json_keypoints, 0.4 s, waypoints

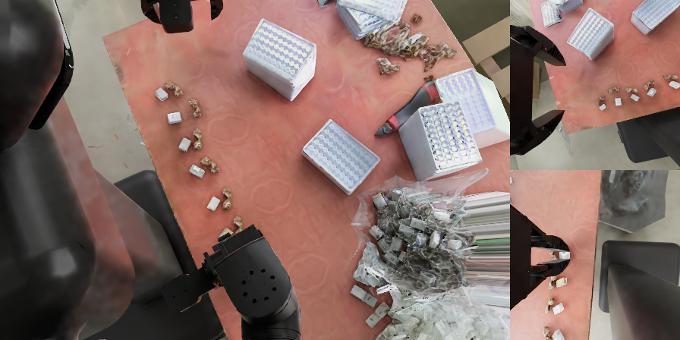R 170 -134 17, 0 0 -100, -7 100 0, 18. L 278 325 133, 0 0 -100, -94 35 0, 94. Camera 167 -207 952, 12 24 -96, 90 -44 0
{"right": {"points": [169.7, -134.0, 136.9, 171.3, -153.0, 16.9, 168.5, -114.9, 16.9]}, "left": {"points": [278.2, 325.3, 252.5, 224.5, 344.9, 132.6, 331.7, 305.5, 132.5]}}

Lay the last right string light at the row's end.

{"right": {"points": [169.3, -132.6, 138.0, 171.1, -156.9, 18.0, 167.5, -108.5, 18.0]}, "left": {"points": [278.3, 325.1, 252.5, 224.6, 344.7, 132.6, 331.6, 305.3, 132.4]}}
